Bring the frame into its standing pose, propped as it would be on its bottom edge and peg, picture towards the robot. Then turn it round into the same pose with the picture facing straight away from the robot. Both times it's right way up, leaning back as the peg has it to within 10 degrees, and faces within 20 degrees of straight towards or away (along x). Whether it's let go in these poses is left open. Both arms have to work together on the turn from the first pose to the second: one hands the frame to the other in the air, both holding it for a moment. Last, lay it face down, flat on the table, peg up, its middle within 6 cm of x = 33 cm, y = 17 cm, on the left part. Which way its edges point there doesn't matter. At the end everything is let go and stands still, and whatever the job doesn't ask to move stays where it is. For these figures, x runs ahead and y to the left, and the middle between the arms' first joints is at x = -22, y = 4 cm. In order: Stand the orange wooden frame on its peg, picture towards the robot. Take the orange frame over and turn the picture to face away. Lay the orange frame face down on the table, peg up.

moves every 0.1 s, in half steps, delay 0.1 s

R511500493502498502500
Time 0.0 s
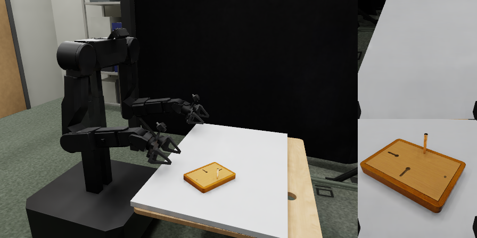C520 R498632491587536466465497406099e382630523 L538632602588536469465503406099e429630654

R523500488502498504500
R553498469503496508500
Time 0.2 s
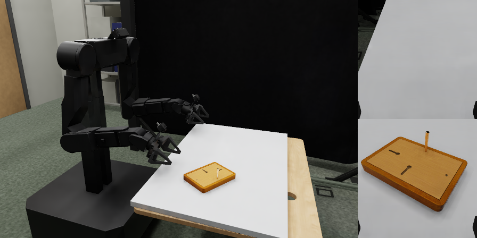C520 R499632491587537467466497406099e383630522 L538632602588536469465503406099e429630654

R575500453505492515500
R599500434506490519500
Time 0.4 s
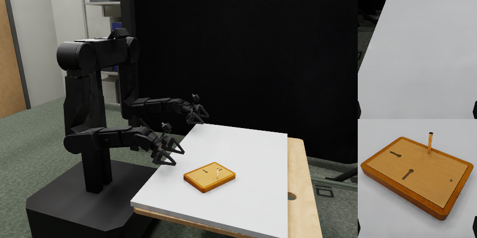C520 R504632489586541470468498405099e389630519 L538632602588536469465503406099e429630654

R612504427508490523500
R601508432508492521500
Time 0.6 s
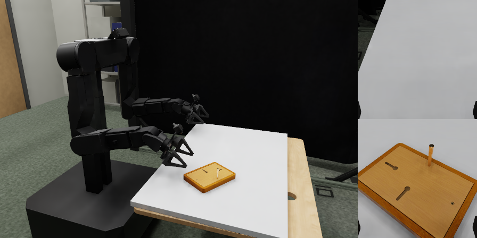C520 R514631483584548475472498404099e400627511 L538632602588536469465503406099e429630654

R584512446506492519500
R548522467505494515500
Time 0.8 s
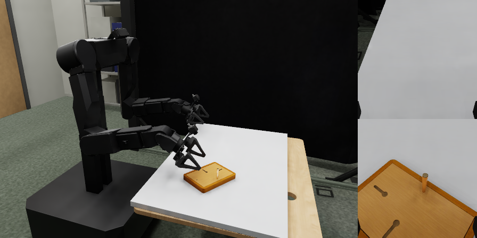C520 R525630477582553479476499403099e411624504 L538632602588536469465503406099e429630654

R524524478503498510500
R507516489501498506500
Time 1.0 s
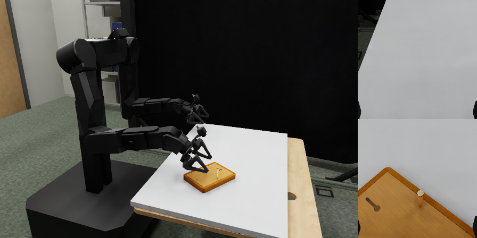C520 R529631474581556481477500403099e416621501 L538632602588536469465503406099e429630654

R503510494
R503500492
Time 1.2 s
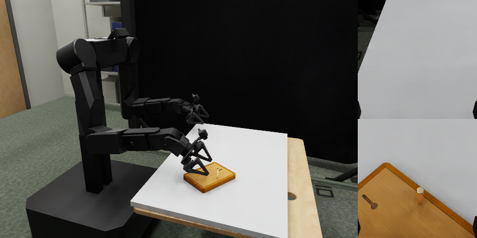C520 R529633474580558482478500402099e417621501 L538632602588536469465503406099e429630654

R503498494
R503500494
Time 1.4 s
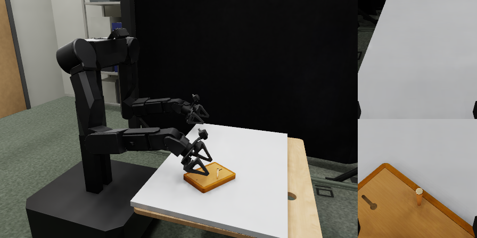C520 R529633474580558482478500402099e417620500 L538632602588536469465503406099e429630654

R501500494
hold
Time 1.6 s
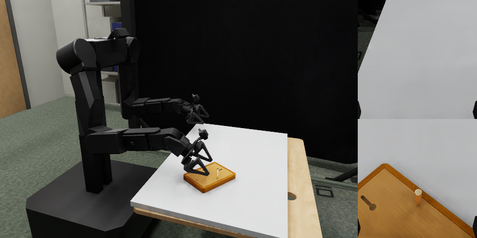C520 R530633474579558482478500402099e417620500 L538632602588536469465503406099e429630654

hold
hold
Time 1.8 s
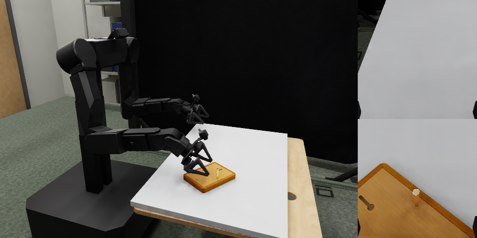C520 R530633473579558482478500402099e417620500 L538632602588536469465503406099e429630654

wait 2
R508506499500500500490
R517512496500500500490
R533526493500500502481
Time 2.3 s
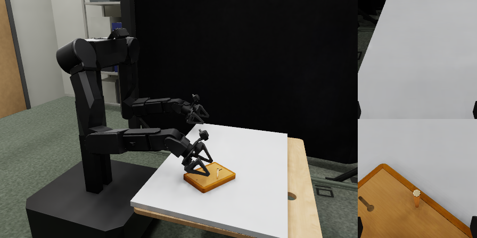C520 R531634473579558482478500402092e418620499 L538632602588536469465503406099e429630654

R545536493500500502481
R539536496502500504481
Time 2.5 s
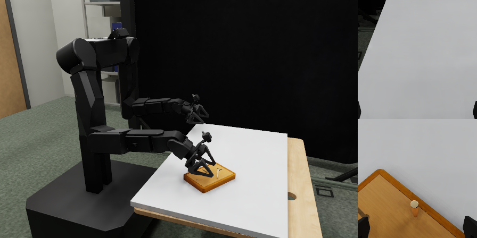C520 R534635472580557482478500402077e421618498 L538632602588536469465503406099e429630654

R526532503502500504481
R513520509500500502481
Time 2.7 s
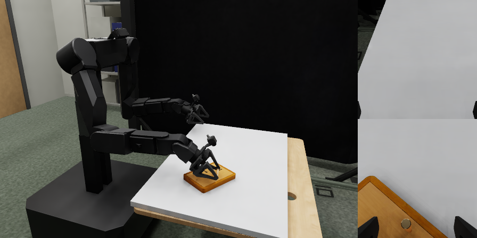C520 R537638469579558481477500403062e424616497 L538632602588536469465503406099e429630654

R507514515502498502487
R506504517502498500495
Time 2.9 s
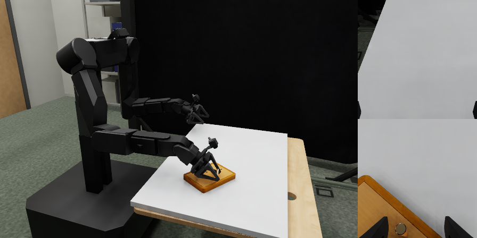C520 R538639469579559481477499403047e425616497 L538632602588536469465503406099e429630654

R506502517
R507500515
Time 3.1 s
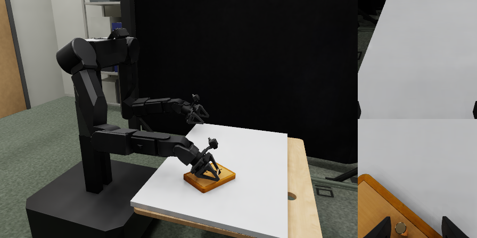C520 R538640469579559481477499403044e425616497 L538632602588536469465503406099e429630654

R507500515
R507500515
R505500511
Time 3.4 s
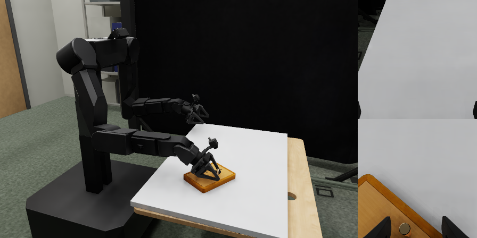C520 R538640470579559482478500403044e425616498 L538632602588536469465503406099e429630654

R502500504
hold
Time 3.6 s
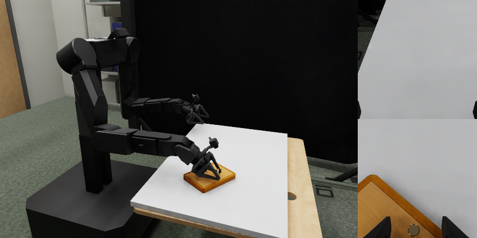C520 R539640471579559482478500402044e425616498 L538632602588536469465503406099e429630654

hold
R500498500500500500490 L499498494502504498491
R500500500500500500490 L497496490503508494491
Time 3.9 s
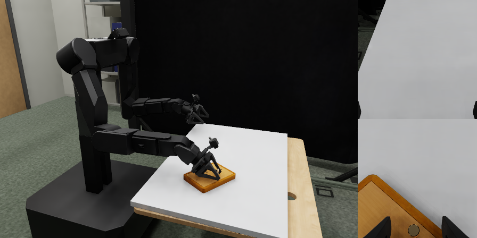C520 R539640471579559482478500402042e425616498 L538632602588536468465504406097e429630654

R502498500500500500481 L496490478507520487495
R500500500500500500481 L491490467514528481500
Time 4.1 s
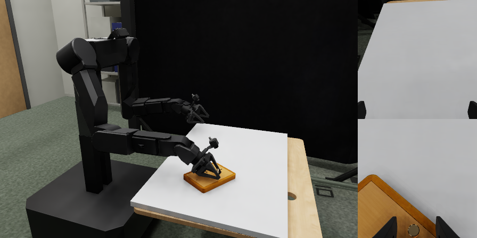C520 R539640471579559482478500402030e425616498 L538631600588533465461505408090e429630655

R502496500500500498482 L488488459517536476500
R500496500500500500488 L487490448519544474500
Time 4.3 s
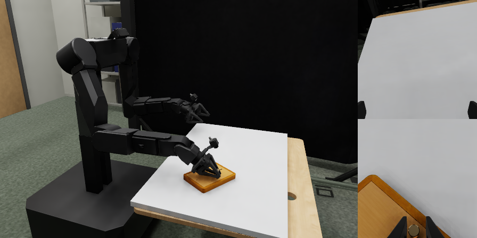C520 R539640471579559482478500402013e425616498 L537628596586527456452513413090e431628659

R500486500500500500490 L489492449523544472500
R500478500500500500494 L495484447521544470500
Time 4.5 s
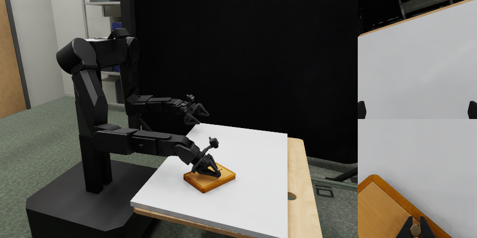C520 R539640471579559482478500402006e425616498 L534628590580522444440524424090e435626664

R502464502500498498495 L494480443519546470500
R504450504500498496495 L494482445519544470500
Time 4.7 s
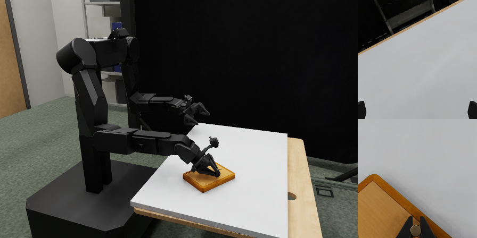C520 R538639472577561483478500402006e425616498 L533625584572517432432536436090e441624669

R506440523506488497495 L495486447519544472500
R508438543512478497495 L494484445519544472500
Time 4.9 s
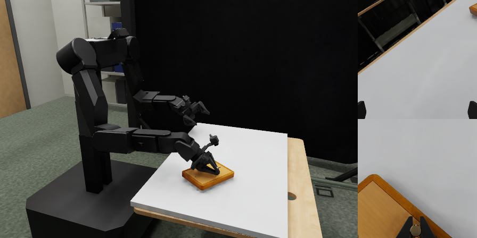C520 R538637474577563485481501402006e425616498 L531623578561514422427548451090e448621671

R509438567518468502495 L497484447521544468500
R507442589526458505495 L493484447519544470500
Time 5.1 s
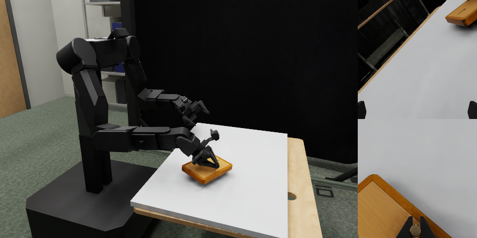C520 R538634481576565498491507401006e426616498 L529621572549513414426559467090e456618673

R507444605528452505495 L495484447519544470500
R506452619531448509495 L495484447519544470500
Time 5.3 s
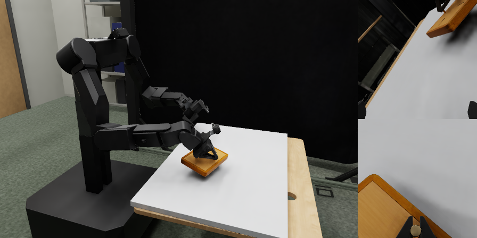C520 R537629491572567518507518402006e428614497 L528619566535513407429569483090e465614673

R508462623531450511495 L497484449521542470500
R506474621529452511495 L497484449519542468500
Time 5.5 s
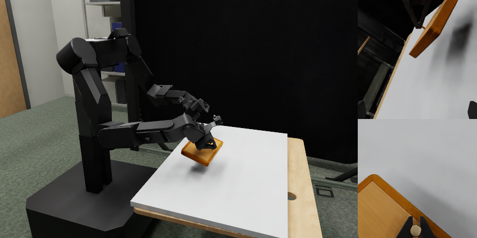C520 R537624504564566539525529408006e433613498 L526617561521516404436577499090e474610671

R500482599523462508495 L495486449517542472500
R501490572517472510495e527476491 L497490451519538474500
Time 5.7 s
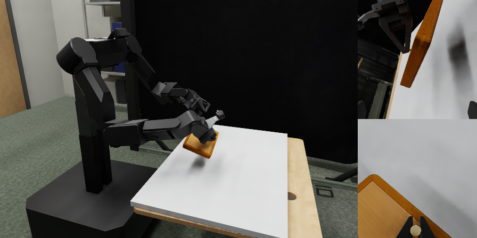C520 R537622516554564555539539416006e437611500 L524614555507520402447584513090e482605668

R500492538510484505495e511476473 L499496448516528478500
R499500506498494504495 L498500441510522485500
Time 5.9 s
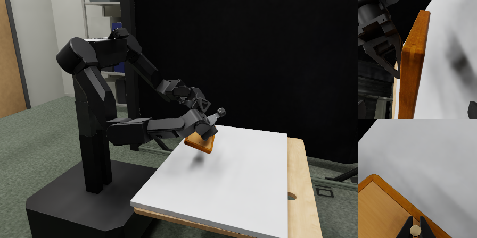C520 R538620525547560564546546424006e440610501 L524613551497526404457587525090e489600664

R494502475 L490510437505514494500
R496500476 L496518439504504498500
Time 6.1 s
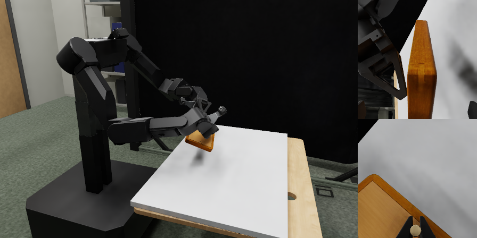C520 R538620527545561565547546424006e441609500 L523613545491529405463588530090e493598660

R498500482e490482461 L500516458
R498498482e491478455 L503510472
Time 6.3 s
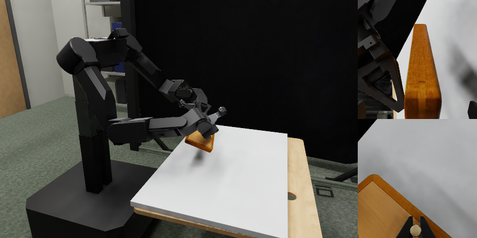C520 R538620527546560566546547425006e441608498 L522615540490529405464588531090e495599655

R493506473492500501495 L507504489
R498496480 L507502495
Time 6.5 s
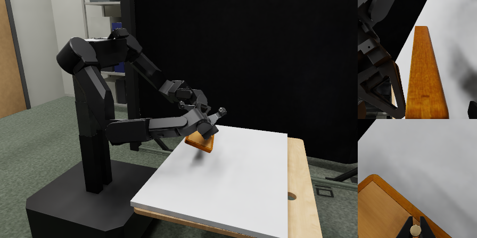C520 R537621526545562565546546424006e440607496 L522616538490530405463588531090e495599653

R501496488 L503500494
R499498492 L503500494
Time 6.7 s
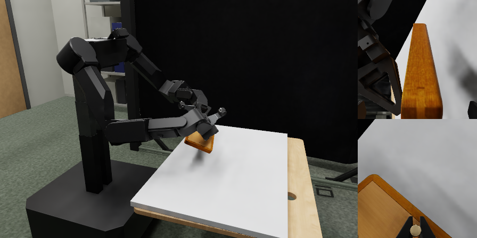C520 R537621525545561565546546424006e440606495 L522616538490530405463588531090e495599653

R499498492 L503500494
R498500496 L502498496
